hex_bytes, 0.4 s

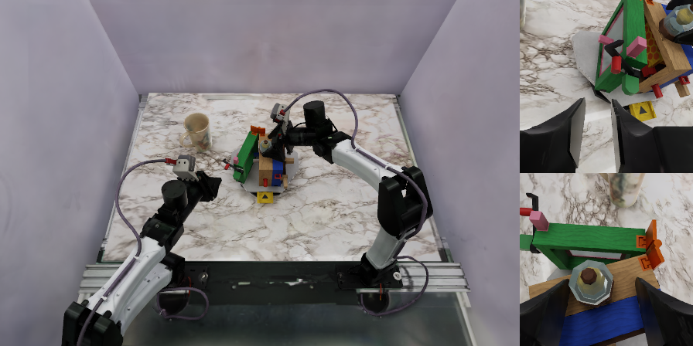R 32 766 545, -90 36 25, 26 -1 96, 70. L -137 790 427, 37 25 90, 87 -42 -24, 27. Camera 951, 1 87 50, 100 -1 0

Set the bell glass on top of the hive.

7FB806803AC880070825F800800800800800800AA5
